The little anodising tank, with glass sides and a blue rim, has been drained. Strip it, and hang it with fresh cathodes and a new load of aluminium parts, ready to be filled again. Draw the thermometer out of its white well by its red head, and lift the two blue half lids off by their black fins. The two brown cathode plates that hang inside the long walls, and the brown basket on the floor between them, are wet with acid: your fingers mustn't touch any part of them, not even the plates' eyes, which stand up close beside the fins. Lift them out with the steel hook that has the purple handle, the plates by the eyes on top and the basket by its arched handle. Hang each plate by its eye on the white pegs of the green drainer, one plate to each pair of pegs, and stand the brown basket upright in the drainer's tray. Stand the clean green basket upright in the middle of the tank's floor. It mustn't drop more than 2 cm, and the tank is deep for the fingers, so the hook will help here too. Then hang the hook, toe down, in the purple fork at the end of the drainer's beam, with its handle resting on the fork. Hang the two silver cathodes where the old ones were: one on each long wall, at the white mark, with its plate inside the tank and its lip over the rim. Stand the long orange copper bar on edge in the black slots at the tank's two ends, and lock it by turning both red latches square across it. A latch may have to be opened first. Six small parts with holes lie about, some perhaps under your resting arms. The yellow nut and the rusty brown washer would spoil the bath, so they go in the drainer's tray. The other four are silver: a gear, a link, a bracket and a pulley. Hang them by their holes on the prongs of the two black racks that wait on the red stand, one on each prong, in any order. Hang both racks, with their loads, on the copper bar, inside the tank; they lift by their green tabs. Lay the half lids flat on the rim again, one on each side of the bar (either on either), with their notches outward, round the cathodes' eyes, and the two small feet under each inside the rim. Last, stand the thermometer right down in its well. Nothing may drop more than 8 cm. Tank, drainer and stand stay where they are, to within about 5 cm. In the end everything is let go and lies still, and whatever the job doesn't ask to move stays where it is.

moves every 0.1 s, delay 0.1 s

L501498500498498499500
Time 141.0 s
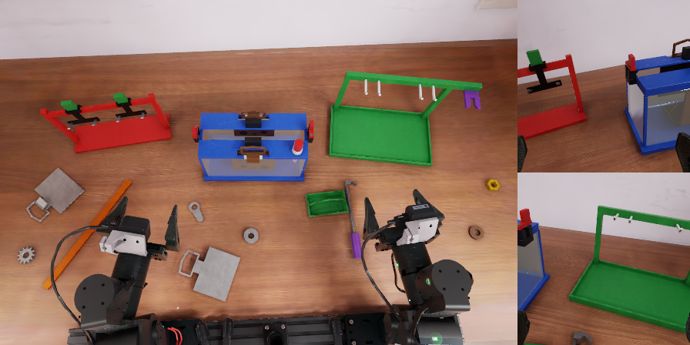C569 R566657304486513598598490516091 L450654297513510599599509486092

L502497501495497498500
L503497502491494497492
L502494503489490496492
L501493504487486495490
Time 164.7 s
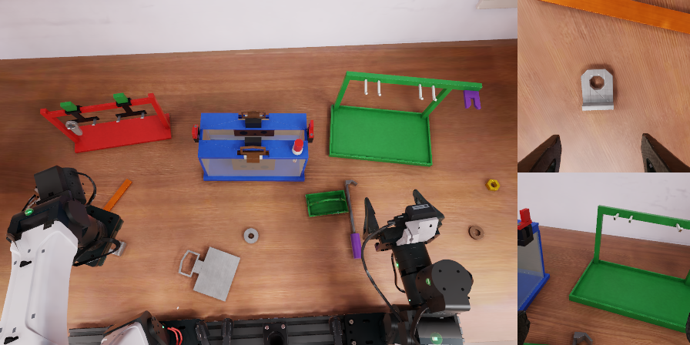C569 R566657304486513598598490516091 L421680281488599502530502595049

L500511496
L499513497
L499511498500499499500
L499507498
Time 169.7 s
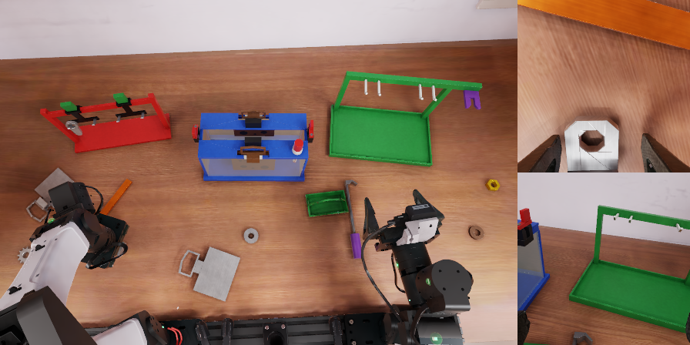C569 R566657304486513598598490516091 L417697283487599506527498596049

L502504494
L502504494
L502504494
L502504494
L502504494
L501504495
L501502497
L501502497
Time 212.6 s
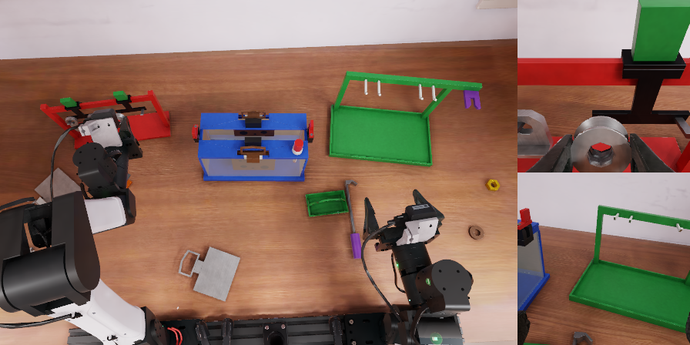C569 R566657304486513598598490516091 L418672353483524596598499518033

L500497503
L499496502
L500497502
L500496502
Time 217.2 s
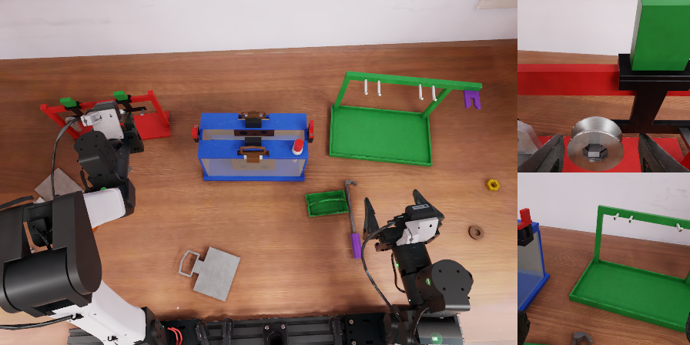C569 R566657304486513598598490516091 L420672353483531594598499518045

L498490462497498497500
L496497469496498496500
L490501471493496494500
L483505469490494493500
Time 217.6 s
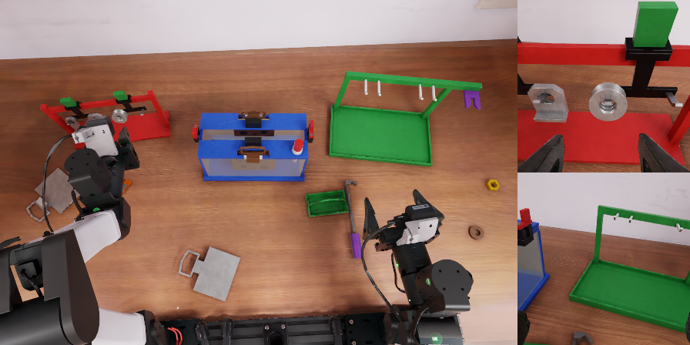C569 R566657304486513598598490516091 L418669342481536592598498521045

L479503467490493492500
L476494470492492493506
L474490472492492494506
L474487477493493495500
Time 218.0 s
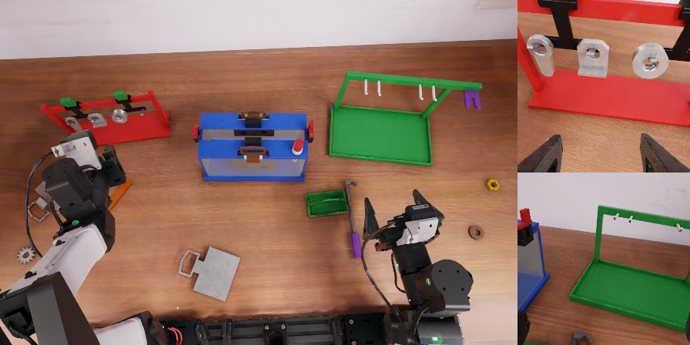C569 R566657304486513598598490516091 L410671329476551583595495531050

L474485479494493495500
L473484479494493495500
L473485477494494496500
L473486476493494496506
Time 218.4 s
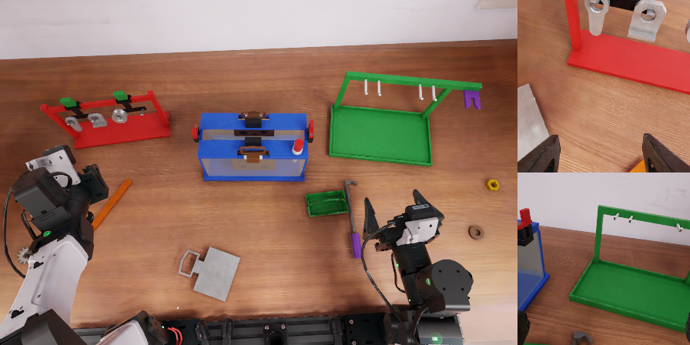C569 R566657304486513598598490516091 L402672317472564572590492542050

L473486476492494496506
L473486477493494496500
L474487480494495497500
L476490482494495497500
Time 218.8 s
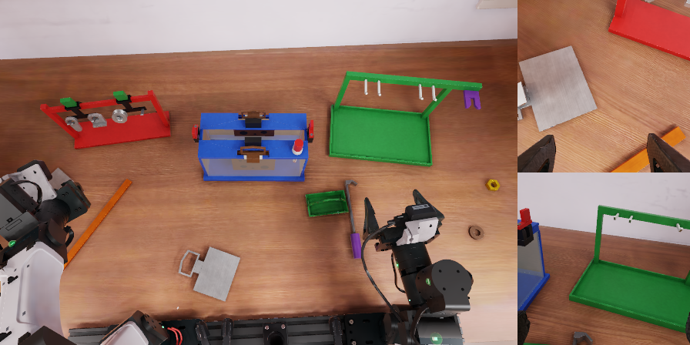C569 R566657304486513598598490516091 L395672305471575560585491552056

L477493482493496496500
L477496482492496496500
L476498481492496496500
L476499480491495496500
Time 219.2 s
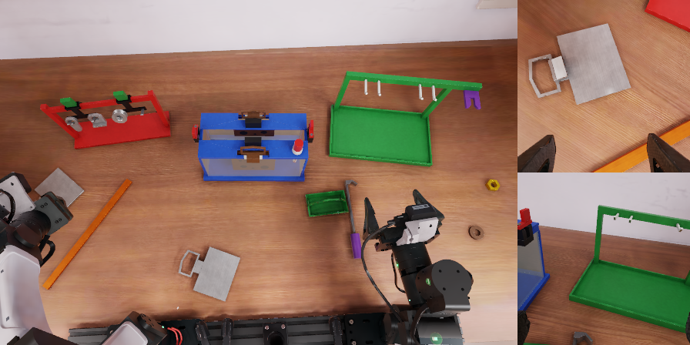C569 R566657304486513598598490516091 L389672296472582550581492559056

L475498479491495496500
L474497479491494497500
L471499474489493497500
L469500470487493496500
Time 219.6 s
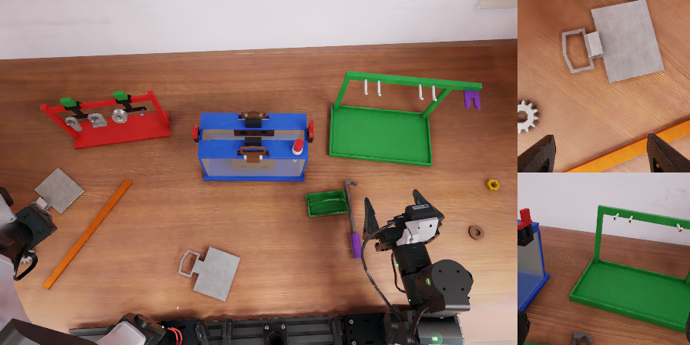C569 R566657304486513598598490516091 L383672288475589539576493565056

L468501468487492495500
L467509471487493496500
L468515475488494497500
L472519478489495496500
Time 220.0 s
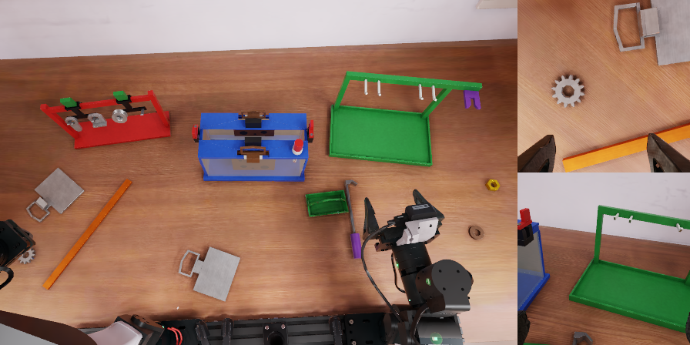C569 R566657304486513598598490516091 L375675277478594525569497572056

L481513485492497497500
L488513492495498498500
L493513497497498499500
L494516498497498498500
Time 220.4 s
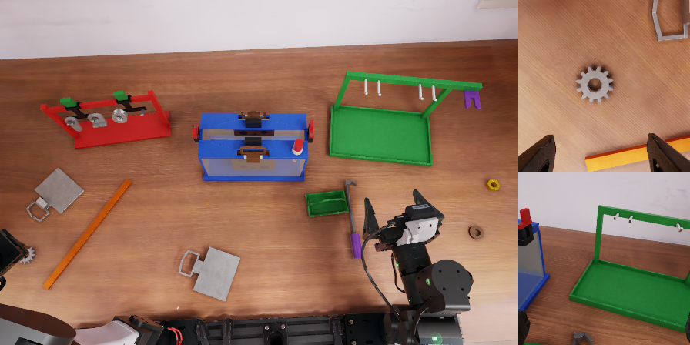C569 R566657304486513598598490516091 L371679274480596519567499574056

L497519497497498497500
L500520496497498496500
L502518495497498496500
L500510498498498498500
